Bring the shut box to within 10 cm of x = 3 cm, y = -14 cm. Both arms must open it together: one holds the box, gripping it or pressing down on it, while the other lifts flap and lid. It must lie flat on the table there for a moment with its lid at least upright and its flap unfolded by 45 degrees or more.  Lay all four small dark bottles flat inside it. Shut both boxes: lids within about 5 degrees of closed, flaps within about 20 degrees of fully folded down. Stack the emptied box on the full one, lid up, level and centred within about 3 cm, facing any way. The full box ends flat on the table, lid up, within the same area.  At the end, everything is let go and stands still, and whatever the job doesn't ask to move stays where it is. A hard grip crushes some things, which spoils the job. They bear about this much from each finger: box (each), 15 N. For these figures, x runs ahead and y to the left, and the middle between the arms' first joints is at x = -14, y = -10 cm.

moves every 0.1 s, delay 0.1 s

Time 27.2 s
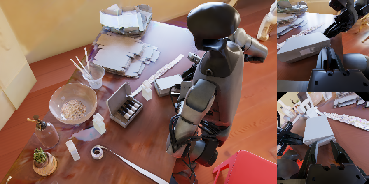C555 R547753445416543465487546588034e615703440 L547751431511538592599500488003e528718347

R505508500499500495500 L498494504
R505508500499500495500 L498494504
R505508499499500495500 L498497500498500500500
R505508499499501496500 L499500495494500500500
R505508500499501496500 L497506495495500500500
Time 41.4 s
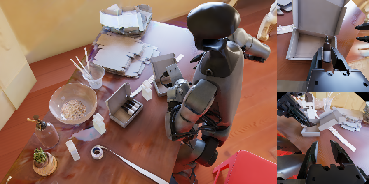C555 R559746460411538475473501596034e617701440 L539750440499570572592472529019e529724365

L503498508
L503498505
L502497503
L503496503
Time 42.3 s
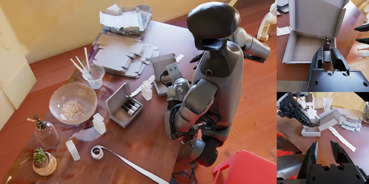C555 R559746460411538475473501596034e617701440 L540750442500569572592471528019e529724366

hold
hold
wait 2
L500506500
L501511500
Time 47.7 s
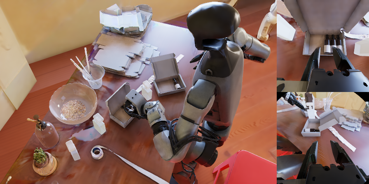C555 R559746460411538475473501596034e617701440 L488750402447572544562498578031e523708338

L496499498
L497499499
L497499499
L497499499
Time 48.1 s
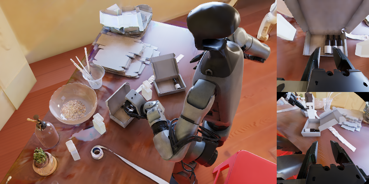C555 R559746460411538475473501596034e617701440 L487750402446572543561499579031e523708338

L497499499
L498499499
L498499500
hold
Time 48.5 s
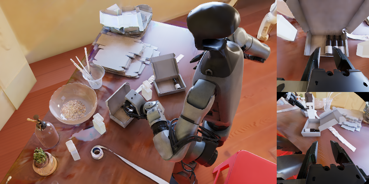C555 R559746460411538475473501596034e617701440 L487750401445572543561500579031e523709339

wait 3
L498506502500501500500
L497513505500503500500
L495515506
L495513505
L494511505
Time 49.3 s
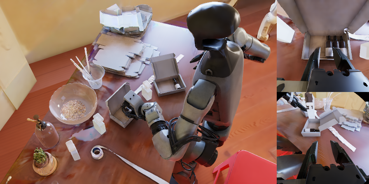C555 R559746460411538475473501596034e617701440 L485753403446572544563500578031e522710340

L495510505
L495510502
L496510500
L499507500
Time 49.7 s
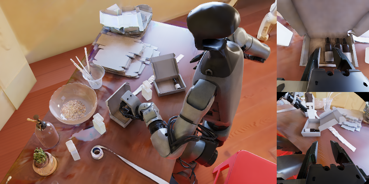C555 R559746460411538475473501596034e617701440 L482756404445571544563500578032e521711342

L501504501
L502502502
L502501502
L502501502500501500481
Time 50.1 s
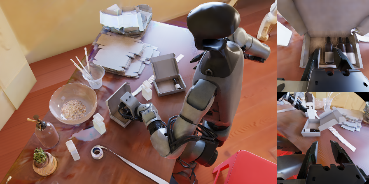C555 R559746460411538475473501596034e617701440 L481757404446572543563501578032e521711342

L502501502500501500481
L501500501500500500489
L501500501501500500494
L501500501501500500494
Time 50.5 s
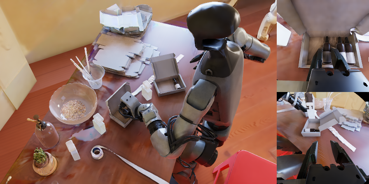C555 R559746460411538475473501596034e617701440 L482757404446572544563501577020e521711342

L501500500500500500494
L502487499500500500504
L503473498
L516470496502505497500
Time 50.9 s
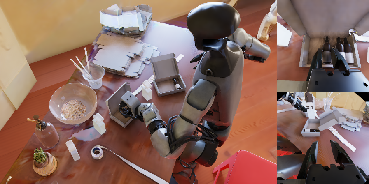C555 R559746460411538475473501596034e617701440 L482755404445571544563501577020e521710341

L528476495503509496500
L538485495504513494500
L542489498505515494500
L536491499505514495500
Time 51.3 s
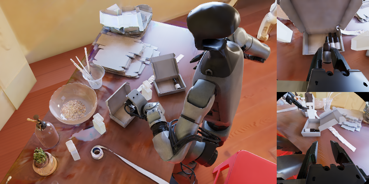C555 R559746460411538475473501596034e617701440 L492749401455573551571496570020e522704335

L535492503505514496500
L536493506505515496500
L533495506505513496500
L534498511504514495500
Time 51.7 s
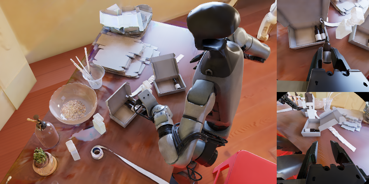C555 R559746460411538475473501596034e617701440 L505746402469573561582487556020e525700331

L536499515504515495500
L535500515503514495500
L535502518502512495500
L533502524501511495500
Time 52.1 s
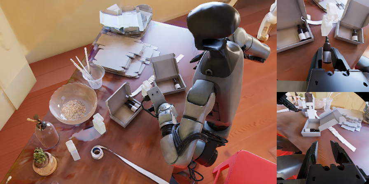C555 R559746460411538475473501596034e617701440 L516745407483570569589480542020e525702332

L531503524501510495500e492521521
L529505524499508496500
L527507527498505496500
L528506533498503496500
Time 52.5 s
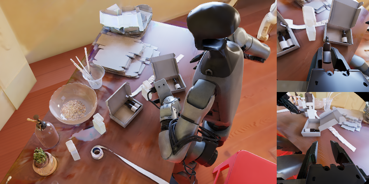C555 R559746460411538475473501596034e617701440 L524744418491568573592478533020e523710340

L519508518496502497500
L516508517496502498500
L513508519497502499500
L516505526499503498500
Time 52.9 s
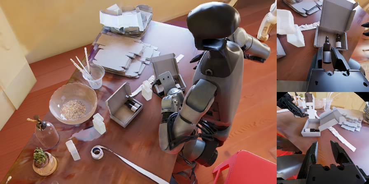C555 R559746460411538475473501596034e617701440 L529745427493568573592476531020e523717351

L512507520498503498500
L509505514498502499500
L506506511
L504506509499502498500
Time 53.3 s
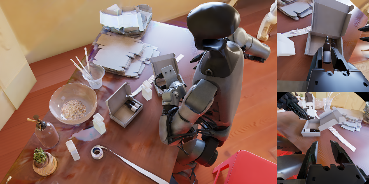C555 R559746460411538475473501596034e617701440 L532747435494569572592476530020e524721359

L502505509
L502504508
L502502508
L502503507
